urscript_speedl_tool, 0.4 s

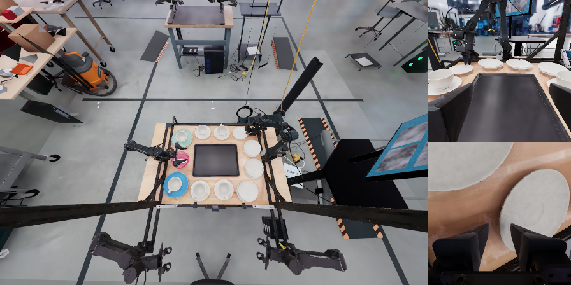R 328 1028 553, -42 90 8, -88 -43 20, 31. L -211 869 290, 100 5 6, 6 1 -100, 80. Camera 1055, 0 91 41, 100 0 0

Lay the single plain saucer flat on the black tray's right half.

speedl(in_tool([0.000, -0.008, 0.018, 0.00, 0.00, 0.00]), a=5) # right
rq_move(159) # right
speedl(in_tool([0.000, 0.000, 0.000, 0.00, 0.00, 0.00]), a=5) # left
rq_move(0) # left
